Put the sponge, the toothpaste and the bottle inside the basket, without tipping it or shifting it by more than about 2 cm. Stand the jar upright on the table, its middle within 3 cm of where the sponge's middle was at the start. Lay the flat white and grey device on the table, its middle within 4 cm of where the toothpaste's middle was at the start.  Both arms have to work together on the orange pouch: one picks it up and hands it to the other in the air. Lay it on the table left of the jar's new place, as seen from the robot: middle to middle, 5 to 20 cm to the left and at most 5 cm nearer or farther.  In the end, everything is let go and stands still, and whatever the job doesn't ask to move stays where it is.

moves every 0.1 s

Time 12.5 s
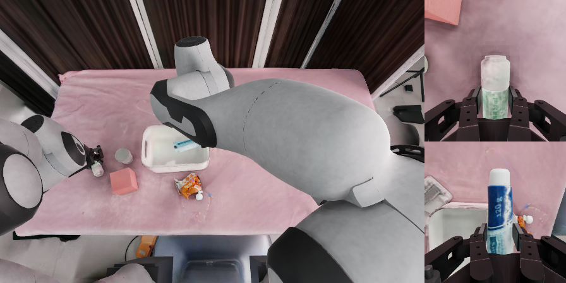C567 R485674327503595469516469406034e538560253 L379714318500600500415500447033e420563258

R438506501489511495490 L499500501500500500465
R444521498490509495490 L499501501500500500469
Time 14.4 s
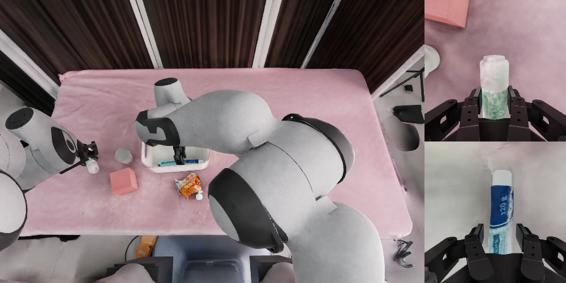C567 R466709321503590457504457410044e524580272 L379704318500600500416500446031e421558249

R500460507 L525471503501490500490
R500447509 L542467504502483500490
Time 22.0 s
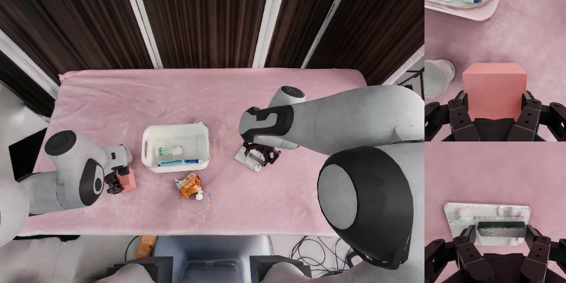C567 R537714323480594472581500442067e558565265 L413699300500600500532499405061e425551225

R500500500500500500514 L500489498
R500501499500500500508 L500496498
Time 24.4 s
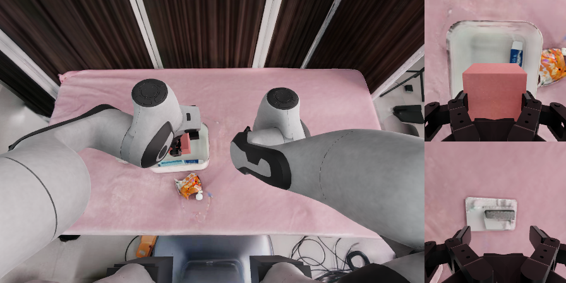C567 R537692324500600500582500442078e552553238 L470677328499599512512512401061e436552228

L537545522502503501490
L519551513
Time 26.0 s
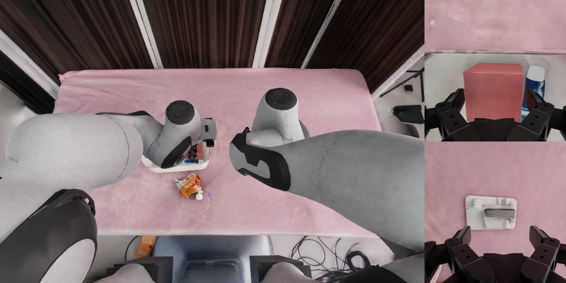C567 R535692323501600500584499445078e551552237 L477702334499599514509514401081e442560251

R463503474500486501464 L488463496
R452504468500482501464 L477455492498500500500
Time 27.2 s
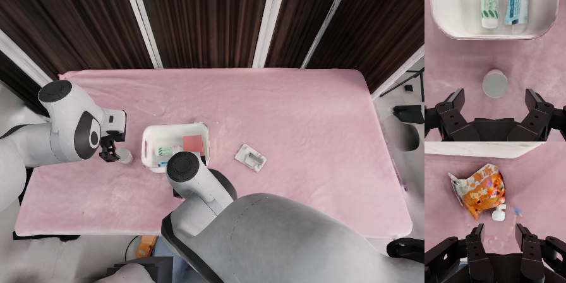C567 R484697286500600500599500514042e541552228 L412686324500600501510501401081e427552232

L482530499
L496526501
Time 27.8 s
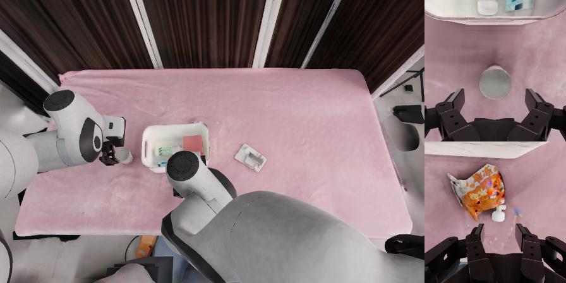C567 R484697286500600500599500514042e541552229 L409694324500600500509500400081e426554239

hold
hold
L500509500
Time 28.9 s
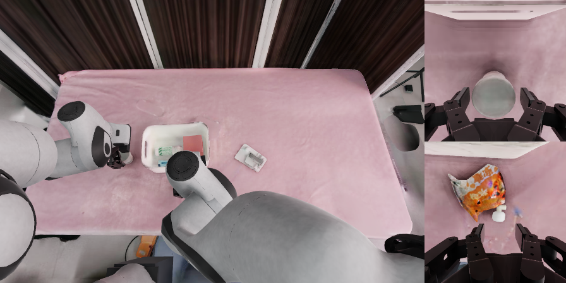C567 R484697286500600500599500514042e541552229 L409706324500600500509500400063e425558249

L500500501500500500460
L500500501500500500460
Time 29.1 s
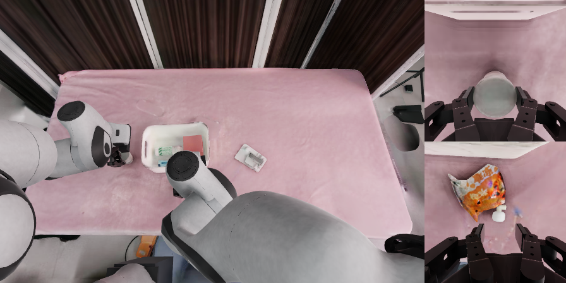C567 R484697286500600500599500514042e541552229 L409706324500600500509500400053e425558249

L500501500500500500460
L500492501500500500460
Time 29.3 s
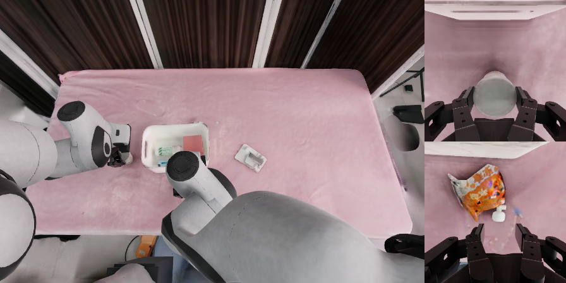C567 R484697286500600500599500514042e541552229 L409706324500600500509500400053e425558249

L500483501500500500460
L500476500
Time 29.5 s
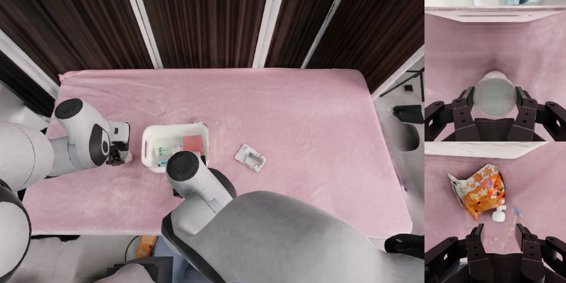C567 R484697286500600500599500514042e541552229 L409702325501600500509500400053e425557246

L499477499
L499489498
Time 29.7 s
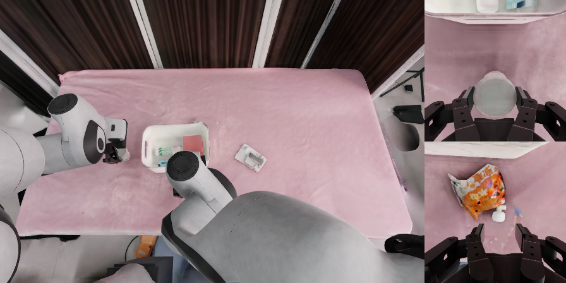C567 R484697286500600500599500514042e541552229 L409698325501600500509500400053e426555242

L500497499
hold
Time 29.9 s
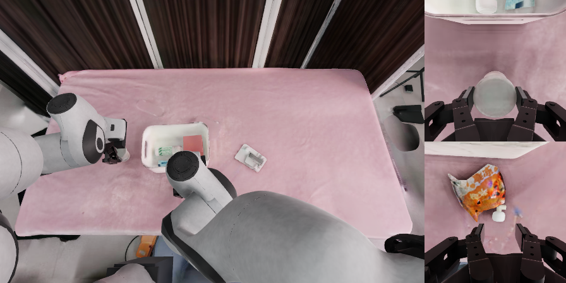C567 R484697286500600500599500514042e541552229 L409698324501600500509500400053e426555242

hold
hold
hold
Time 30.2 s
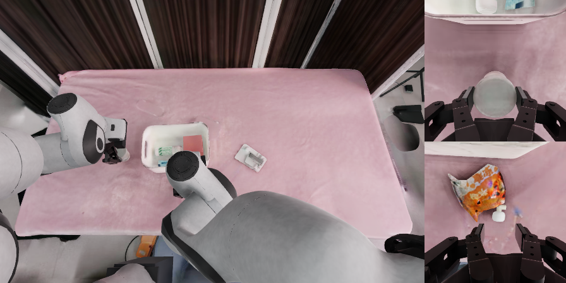C567 R484697286500600500599500514042e541552229 L409698324501600500509500400053e426555242

R500508500 L501500491
R499516500 L503500482
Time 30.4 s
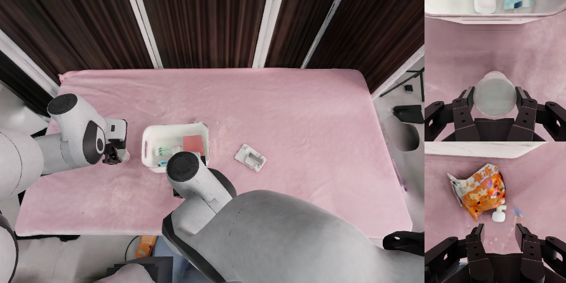C567 R483699286500600500599500514042e540552231 L409698322500600499509499400053e426554241

R499527501 L506500462
R500531503 L507499450
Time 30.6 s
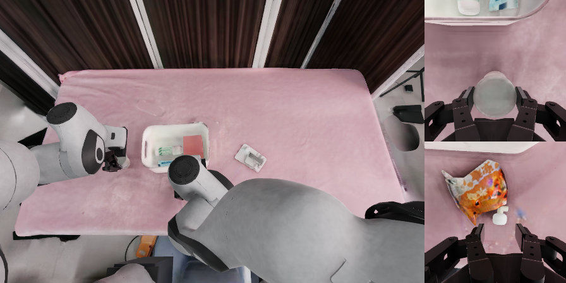C567 R483705286500600500599500514042e539554238 L411698314500600499509499400053e426553235

R500527504 L506504450
R499521503 L505508460
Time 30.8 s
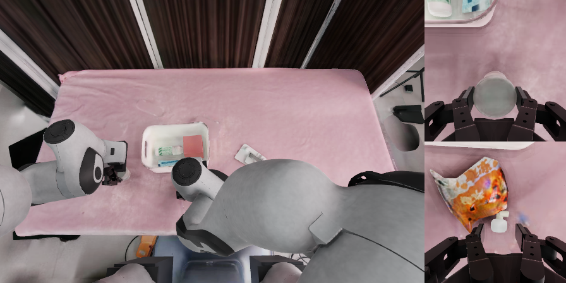C567 R484710287500600500599500514042e537557245 L412699304501600500509500400053e426551228

R498513502 L503514478
R499510501 L502516488
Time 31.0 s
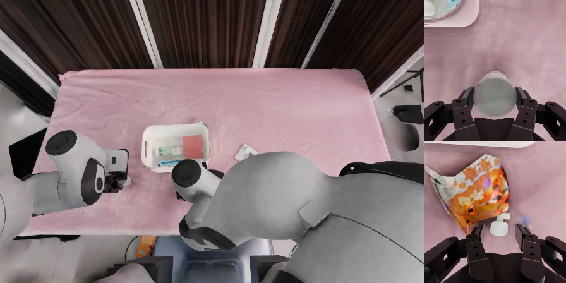C567 R483713287500600500599500514042e536558248 L413702300500600500509500400053e426551228

R500506501500500500460 L500515496
R500503501500500500460 L500513499
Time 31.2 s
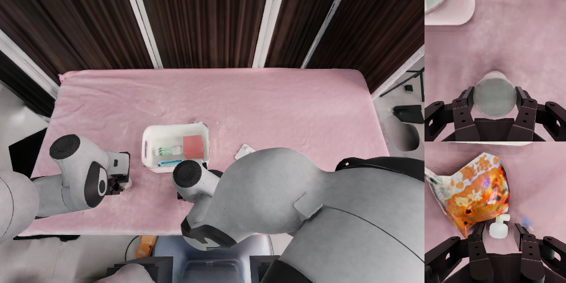C567 R484714287500600500599500514034e535559249 L413705299500600500510500400053e426552232

R499500501500500500461 L501507501500500500519
R499500501500500500470 L501503501500500500519
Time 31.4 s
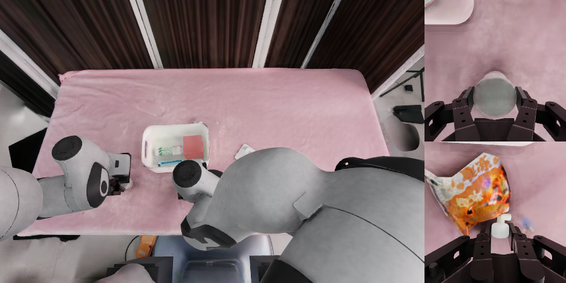C567 R483714287500600500599500514021e535559249 L413706299500600500509500400056e426552233

R500500501500500500479 L500501501500500500519
R500500501500500500479 L500501499500500500513
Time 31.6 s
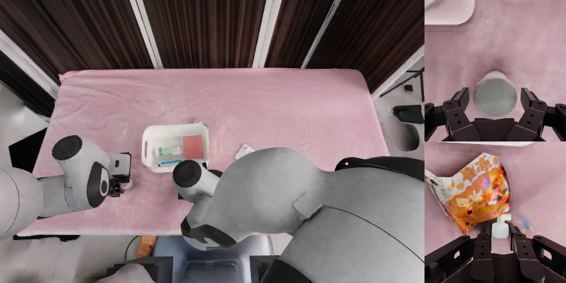C567 R483714287500600500599500514020e535559249 L413706299500600500509500400071e426552233

R500491498500500500479
R500482495
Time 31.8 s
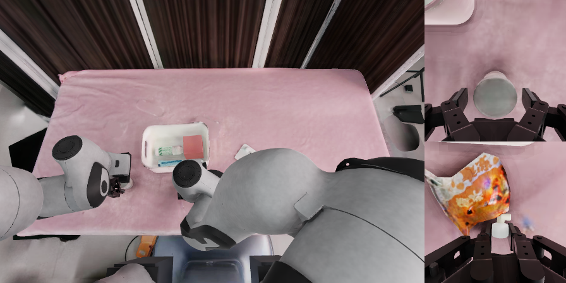C567 R483713286500600500599500514020e536558247 L413706299500600500509500400072e426552234

R501475493
R502475493
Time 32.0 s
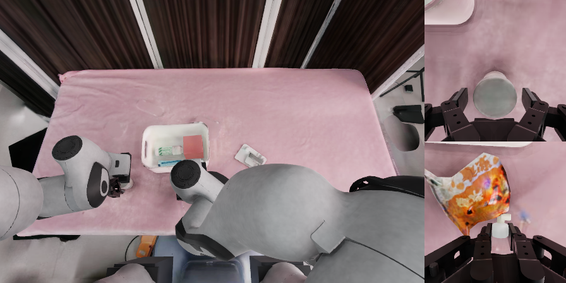C567 R483707285500600500599500514020e538555241 L413706299500600500509500400072e426552234

R501487496
R501496499
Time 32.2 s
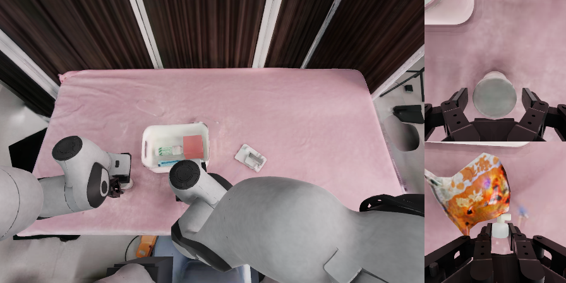C567 R483705284500600500599500514020e539554238 L413706299500600500509500400072e426552234

hold
hold
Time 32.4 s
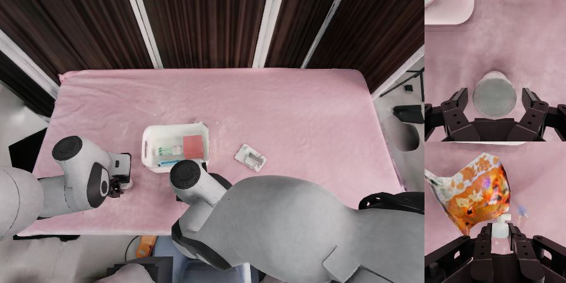C567 R484706284500600500599500514020e539554238 L413706299500600500509500400072e426552234

hold
hold
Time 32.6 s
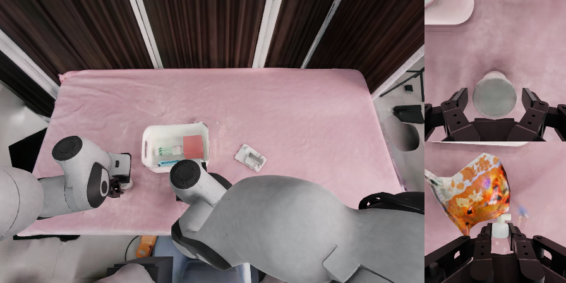C567 R483705284500600500599500514020e539554238 L413706299500600500509500400072e426552234

hold
hold
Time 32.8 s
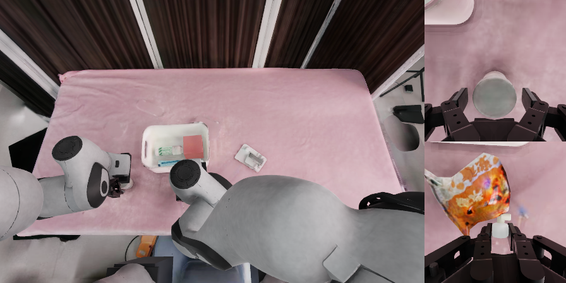C567 R483705284500600500599500514020e539554238 L413706299500600500509500400072e426552233

R501490498 L501489500500499500500
R501481495 L501479500500498499500
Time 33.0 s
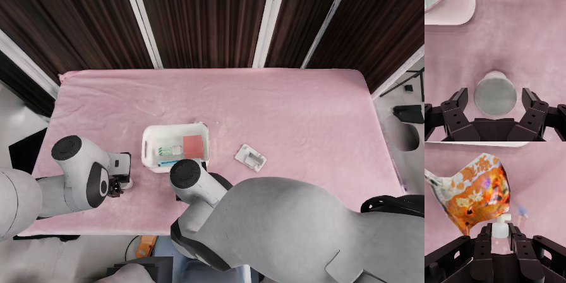C567 R484703284500600500599500514020e539554235 L413704300500600500510500401072e426552231

R499461489500501501490 L507465498499487492500
R497450483500502503490 L511460496498476486500
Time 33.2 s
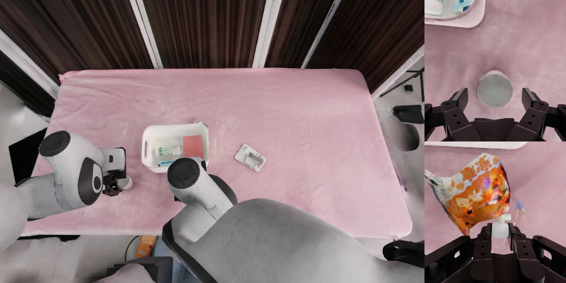C567 R483695282499600500599501513020e542552224 L415697299507600500524499403072e426550221

R484449486499507511490 L517461496497471482491
R473456491498513517490 L518465497495469482491
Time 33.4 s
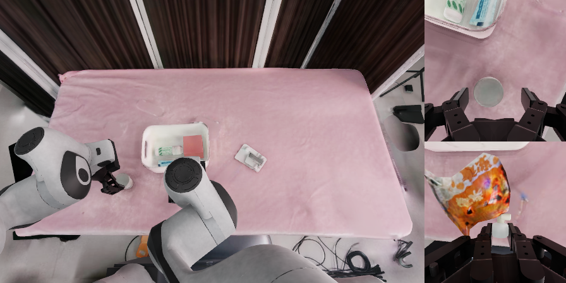C567 R479684279490600501599510506020e546551210 L418688298520598501545492411067e426550212

R466475501495515522490 L518471497492469481493
R464486505494515523490 L517471498490470480500
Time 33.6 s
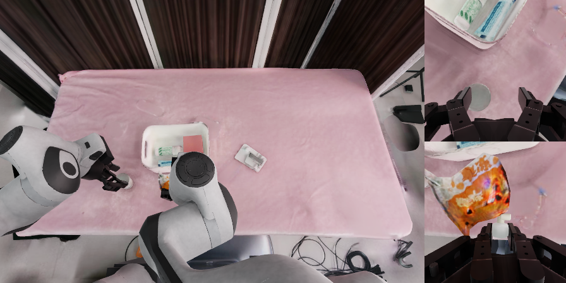C567 R472679280475597499597525494020e548550209 L422683298533594502562479425063e426550207

R461493507494515524490 L516471498488471480500
R460496507493515523490 L517471497486471481500
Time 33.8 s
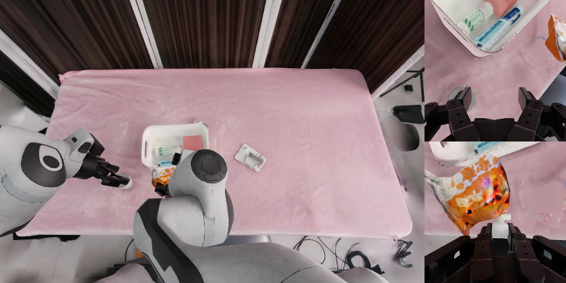C567 R464678281459591498590540481020e547550214 L425677297546589502573463443063e426550204

R462496508492514522490 L518472497484472481500
R465496509491513521490 L517471497483474481500
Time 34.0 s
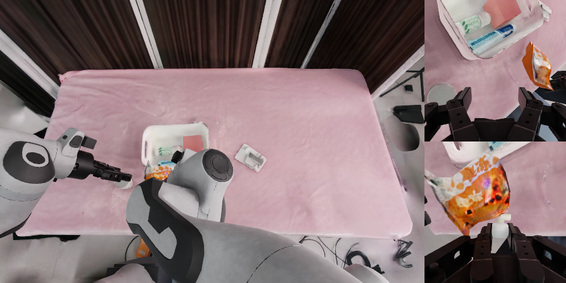C567 R456677282445584497580551469020e545550219 L429671297558582503577447464063e426551202

R474498507493509516490 L515472497481476481500
R482499504496505511490 L515473497481478482500
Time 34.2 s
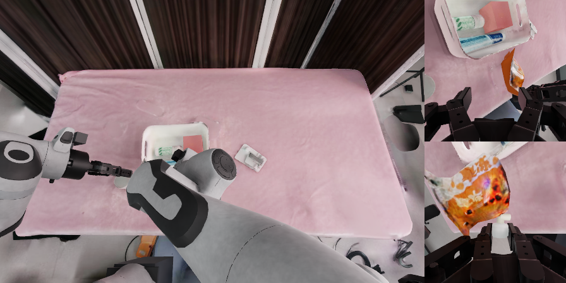C567 R451676284437577496573558462020e543551222 L432665296568573503573433486063e425551202

R492499501498503505490 L511480499485485486500
R497499500 L507486499490491491500
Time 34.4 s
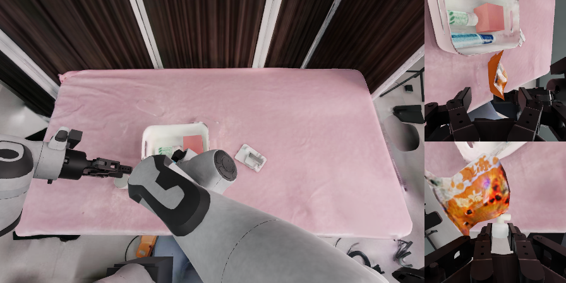C567 R450676284435576497570559461020e542551223 L434662296574567504567426500063e425551202

L503493500495496496500
L501497500
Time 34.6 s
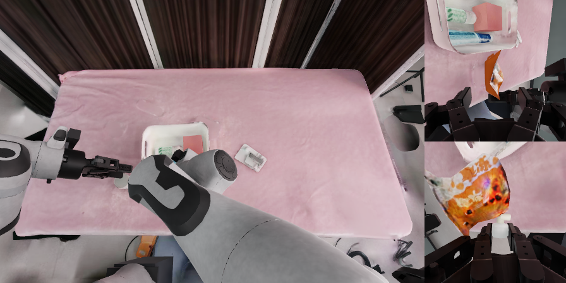C567 R450676284435576497570559461020e542551223 L434661296575566504566425503063e425551202

hold
hold
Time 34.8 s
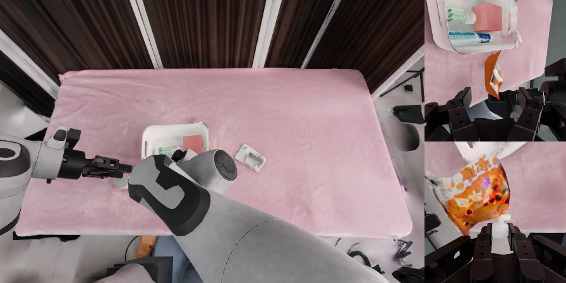C567 R450676284434575497570559461020e542551223 L434661296575566504566425503063e425551202

L508505500
L514511501
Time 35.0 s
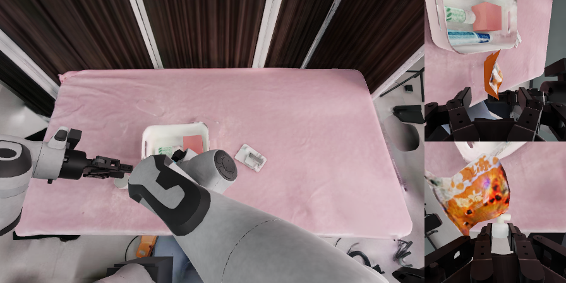C567 R450676284434575497570559460020e543551223 L436661296575566504565424503063e425551202

L523520501
L526524502
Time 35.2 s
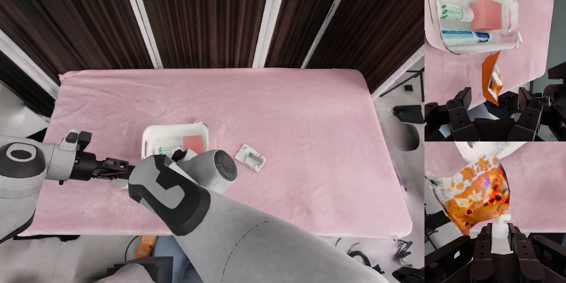C567 R450676284434575497570559460020e543551223 L441666296575566504565424503063e425551204

L523521502
L517516502
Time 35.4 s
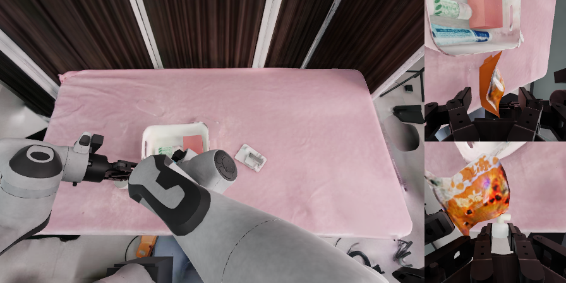C567 R450676284434575497570559460020e543551223 L445670296575566503566425503063e425550207

L511510502
L509508501
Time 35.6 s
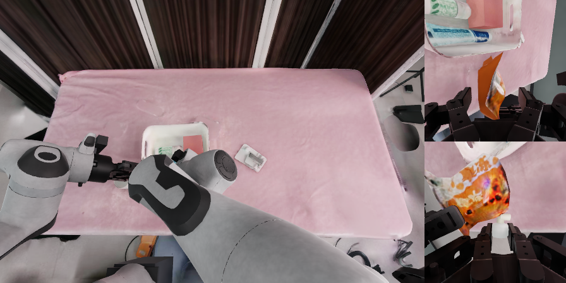C567 R450676284434575497570559460020e543551223 L447672296575566504565425503063e425550208

L506505501500500500460
L503503501500500500460
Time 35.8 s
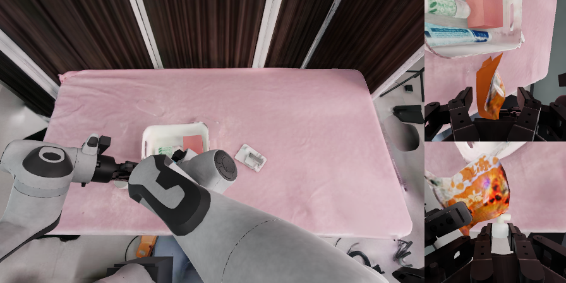C567 R450676284434575497570559460020e543551223 L448672296575566504565425504055e425550209

L501501501500500500460
L501501501500500500460
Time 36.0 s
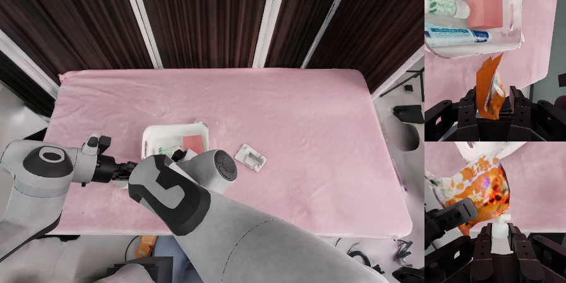C567 R450676284434575497570559460020e543551223 L448673296575566504566425504035e425550209

L501501501500500500460
L503499500499500499469
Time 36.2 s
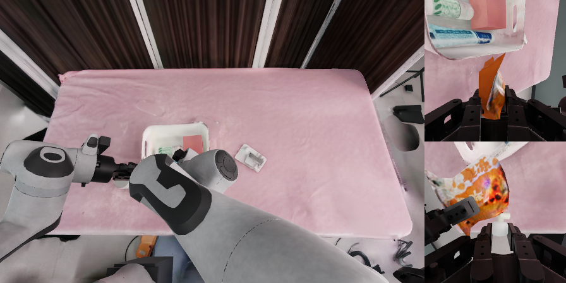C567 R450676284434575497570559460020e543551223 L447673297574567504566425504023e425550209

R499500498 L505497499499500498477
R499500498 L505497499499501498477
R499500498 L505497499499501498477
R498500499 L504496500
R498500499 L504496500
R498500499 L504496500
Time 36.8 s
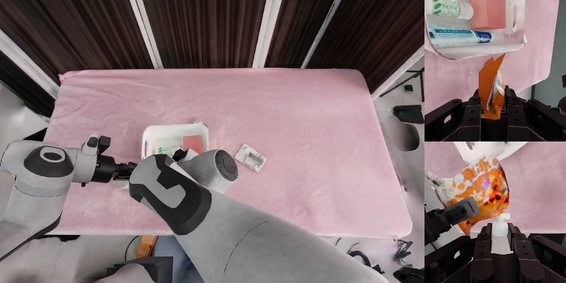C567 R450676284434575497570559460020e543551223 L447673297575566504566425504023e425550210

R498500498 L504497500
R498500498 L504497500
R499500498500499500522 L504497500
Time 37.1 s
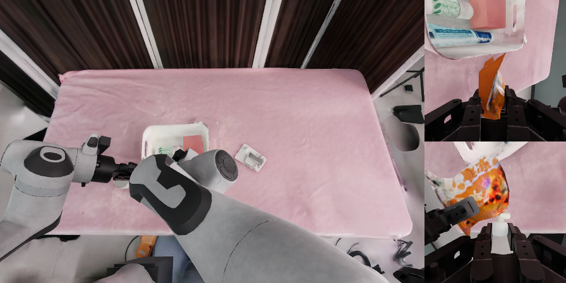C567 R450676284434575497570559460020e543551223 L447674297575566504566425504023e425550210

R499499499500499500522 L504497500
R505493499500499500522 L504497500
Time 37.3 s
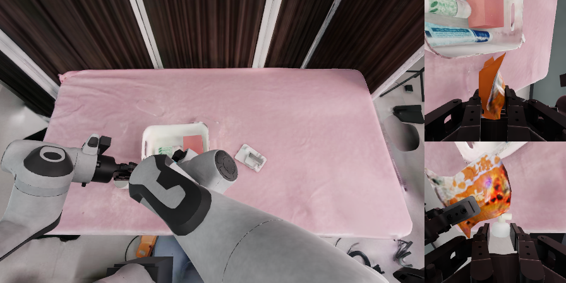C567 R450676284434575497570559461033e543551223 L448673296576565503565424504023e425550210

R511487500500500500514 L502499501
R524472500500500500505
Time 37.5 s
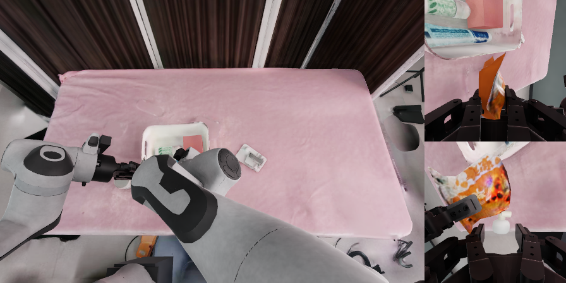C567 R453672284434575497570560461042e546550219 L448673297576565503565424504023e425550210

R533463500
R538459500 L496493499
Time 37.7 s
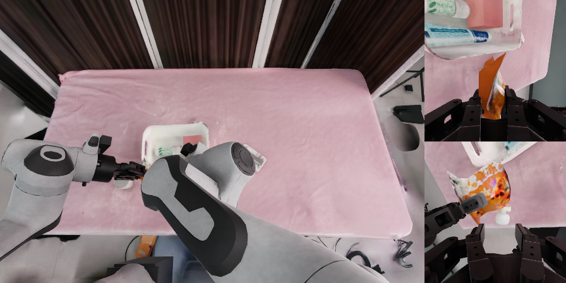C567 R459664285434575498570560461042e553550210 L448673297576565503565424504023e425550209

R537462498 L493485500
R527473499 L473489501
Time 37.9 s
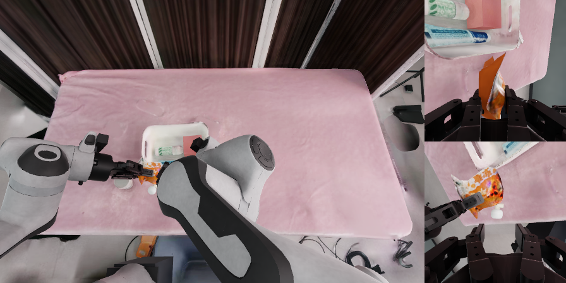C567 R466656285434575497570560461042e559552201 L446669297576565504565424504023e425550208

R519482499 L455500501
R509495499 L439515501
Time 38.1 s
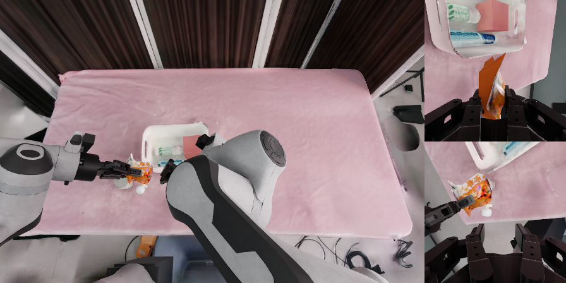C567 R469653285434575497570560461042e562553197 L435671297575566504565424504023e423550212

R504500500 L438519502
L438519503
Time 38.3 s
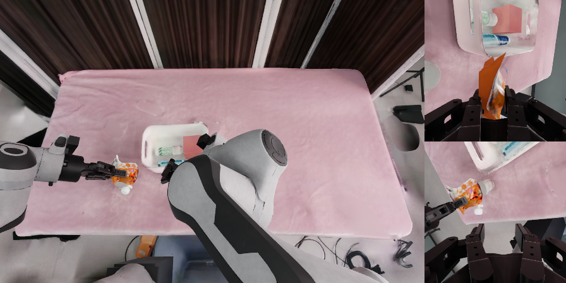C567 R469653285434575497570560461042e562553196 L422675297575566504565425504023e420551221

L438519503
L438519503
